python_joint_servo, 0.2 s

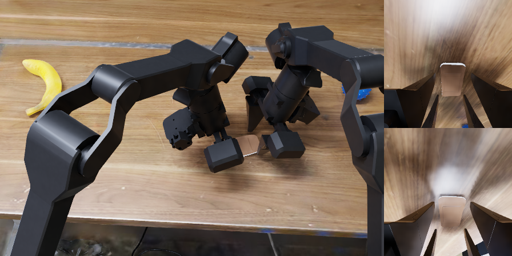R joints 12 129 98 -61 -18 86, 399 -108 22, -9 29 -95, -96 -28 0, 56. L joints -34 128 99 -50 9 -141, 379 -35 29, 8 -23 -97, 96 29 1, 58. Camera -122 1 717, 62 2 -79, 4 -100 0
right.servo_j([0.211, 2.244, 1.709, -1.060, -0.309, 1.500])
right.gripper.move(0.056)
left.servo_j([-0.588, 2.230, 1.728, -0.868, 0.150, -2.462])
left.gripper.move(0.058)

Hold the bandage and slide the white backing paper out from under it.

right.servo_j([0.210, 2.250, 1.708, -1.053, -0.309, 1.501])
right.gripper.move(0.058)
left.servo_j([-0.588, 2.230, 1.727, -0.868, 0.150, -2.462])
